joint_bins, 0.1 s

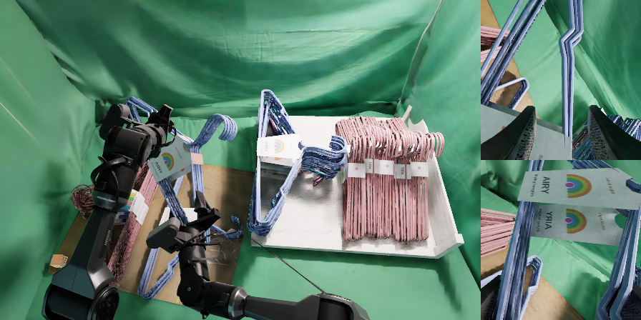R joints 75 129 -105 -90 58 73, 315 197 225, 95 26 -19, 32 -81 49, 78. L joints -18 97 -109 22 66 -77, 451 253 342, 71 13 -69, 64 -52 56, 40. Camera 2 3 910, 54 8 -84, 3 -100 -8

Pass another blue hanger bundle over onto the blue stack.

128 128 128 128 128 128 96 129 132 127 126 125 128 103
